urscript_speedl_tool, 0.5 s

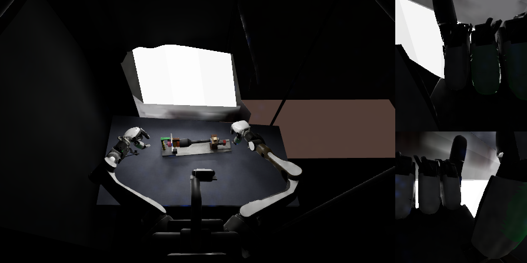R 239 1184 724, -58 81 3, 10 11 -99, 44, tips 28 109 71, 31 40 76, 19 75 5, 35 73 -7, 50 72 -24. L -289 1149 668, 94 31 14, -14 -4 99, 36, tips 38 -109 66, 38 -47 70, 19 -76 8, 34 -74 -5, 46 -74 -24. Camera 1294, 1 84 54, 100 -1 0

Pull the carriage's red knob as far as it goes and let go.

halt
